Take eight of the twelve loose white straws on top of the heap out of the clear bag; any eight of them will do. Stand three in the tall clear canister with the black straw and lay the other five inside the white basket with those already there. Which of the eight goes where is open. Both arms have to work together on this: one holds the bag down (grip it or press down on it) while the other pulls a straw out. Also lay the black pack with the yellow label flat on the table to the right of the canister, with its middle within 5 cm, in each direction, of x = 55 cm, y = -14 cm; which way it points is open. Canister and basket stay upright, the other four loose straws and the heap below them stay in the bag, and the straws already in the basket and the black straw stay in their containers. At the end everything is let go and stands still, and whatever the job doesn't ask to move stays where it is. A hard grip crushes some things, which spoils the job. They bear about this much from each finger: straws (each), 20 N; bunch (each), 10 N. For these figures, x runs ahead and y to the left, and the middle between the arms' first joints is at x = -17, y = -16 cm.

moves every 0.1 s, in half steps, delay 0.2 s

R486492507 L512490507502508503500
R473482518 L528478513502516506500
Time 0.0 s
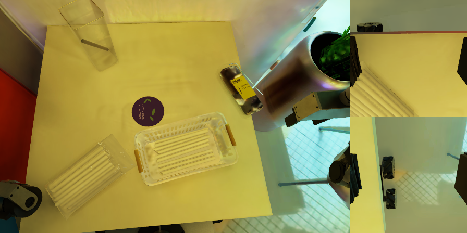C571 R600646300501600502599499510072e610627262 L379646277501600501492499600072e409626248

R451472530506502501500 L551460526502530513500
R431464541508502502500 L567446535504540517500
R413464550527508501500 L585432544506552520500
R403468557545516499500 L598422550507560524500
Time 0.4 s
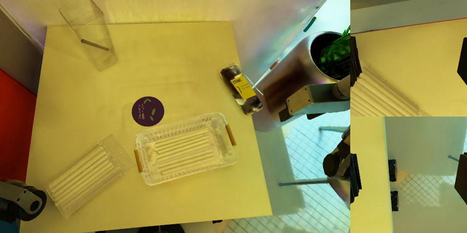C571 R591641305501600504600499509072e603626265 L388639283494600504512496599072e413623250

R404474554552518499500e445518479 L609422548511564524500
R409478551558518500500e458528463 L614426542513566523500
R422484542552516499500 L617436528514570522500
R430486535545514499500 L620446518518570519500
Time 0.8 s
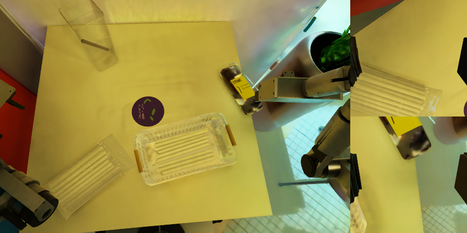C571 R571635318505591542600498494072e592628264 L411623293482597518557496582072e421616254

R449490524532510501500 L620458507521570517500
R465494516522506500500 L619464498522570514500
R485496510510504501500 L620472490522570512500
R496498501e507496510 L620478485521570510500
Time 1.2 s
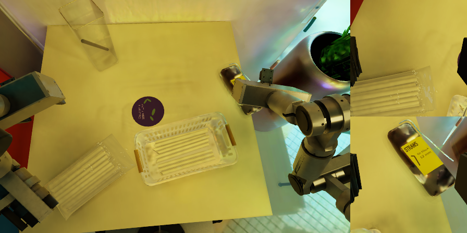C571 R559633324509577563599500485072e587633257 L437614295487591540592496540072e424611256

R499496503e509494513 L601482486518560509500
R502498503 L583484488516550506500
L559488492512534504500e488482518
R502498503 L537492494508522504500e482478524
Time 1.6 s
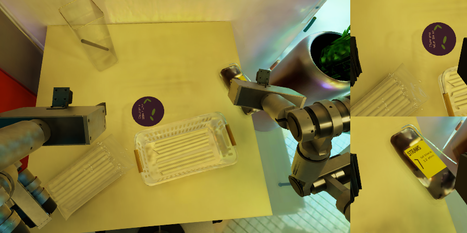C571 R559633323510577563599500484072e587633256 L460610292506584554600497493072e424609257

L514494500505510504500
L501496502
L497498502
hold
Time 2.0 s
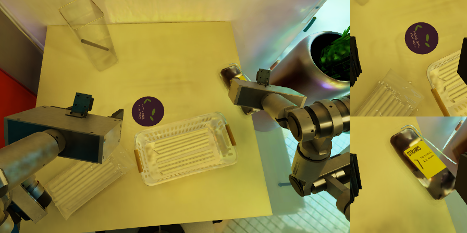C571 R559633323510577563599500484072e588633256 L466610291511582556598499483072e423608259

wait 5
R506512506500492500500 L499514498495506503468
R511524512500486500500 L499528496490512507468
R525548519499476498500 L496550493479520512490
R530564528499468498500 L492568491472528516500e446504517
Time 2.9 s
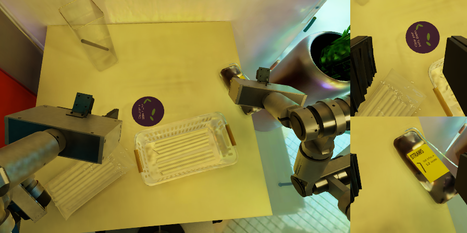C571 R559635325506576565599501490072e593634253 L465612291510584553598501479043e420608260

R543576529499464498500 L491584489466536518500e434502520
R545582528499460498500 L484594491464540522500
R547580517497466499500 L485598488461540521500
R544574509497470499500e589488453 L487598487461540521500
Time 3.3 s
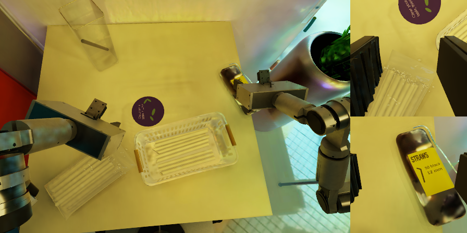C571 R565649332487576564598501519072e610636243 L464629288509595528587506452041e412609261

R540566507499474498500e575484462 L489586491466534521500e477486513
R540562502499476498500 L489574491471530517500e485480517
R531550499499482498500 L489552495480522513500
R523536499497488499500 L495536496487514509500
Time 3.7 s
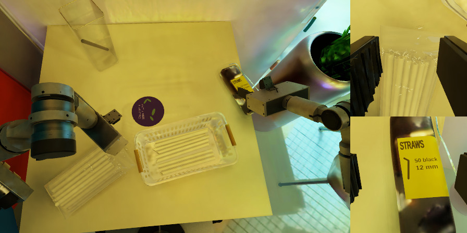C571 R573663334474576560592500540072e626635234 L462648286500600501570501429041e407609262

R510518501497492499500 L499516498493506504500
R504506499 Le496492505
hold
hold
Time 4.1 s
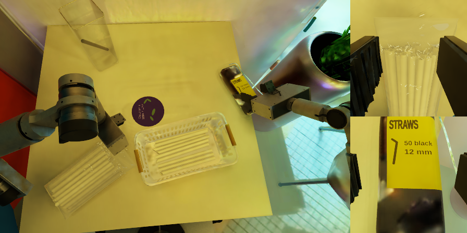C571 R576668334471577557589500545072e631633232 L462653285496600495565499424041e407608263

hold
hold
R503516498
R504530495500498500500
R504534492
